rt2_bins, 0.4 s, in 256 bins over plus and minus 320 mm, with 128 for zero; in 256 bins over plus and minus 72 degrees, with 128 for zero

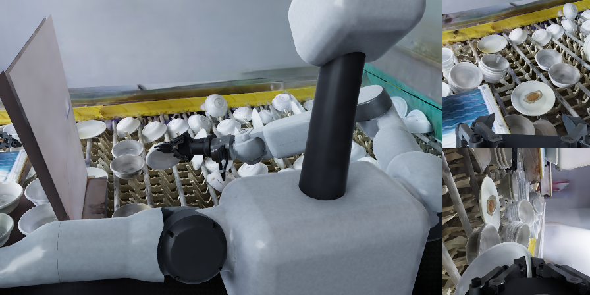R 692 183 145, 53 82 -19, 13 14 98, 8. L 535 571 294, 70 -39 -60, -49 -87 -1, 89. Camera -518 304 783, 85 -23 -47, -26 -96 0

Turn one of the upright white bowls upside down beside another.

0 128 131 115 115 100 119 255 128 128 128 128 128 128 2
